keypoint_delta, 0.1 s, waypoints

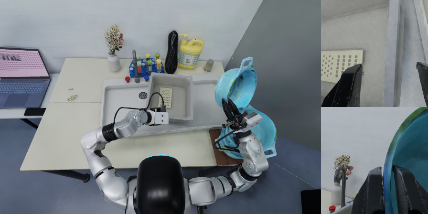R 249 444 298, -45 -33 83, 89 -9 45, 7. L 45 653 340, 64 65 40, 1 52 -85, 44. Camera 868, 5 86 51, 100 -5 0

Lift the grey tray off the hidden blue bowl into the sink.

R522471474520507514509505504 L512497510481518484489520494
